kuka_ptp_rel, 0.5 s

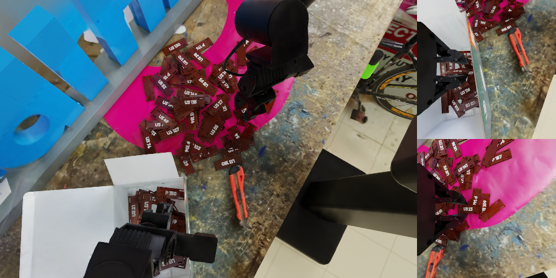R joints -76 -9 95 -82 64 -66 45, 344 52 16, 6 11 -99, -86 51 0, 27. L joints -65 77 -82 -86 -35 -52 -46, 363 413 41, 5 -12 -99, -39 91 -13, 32. Camera 305 315 753, 10 -18 -98, -85 -53 1

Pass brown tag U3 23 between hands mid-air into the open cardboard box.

R: PTP_REL {A1 -1.94, A2 -0.25, A3 -1.14, A4 0.46, A5 -5.87, A6 -1.06, A7 2.34}
R: GRIP(0.0)
L: PTP_REL {A1 -1.15, A2 1.27, A3 0.79, A4 -0.99, A5 2.60, A6 -1.43, A7 -2.40}
L: GRIP(32.2)
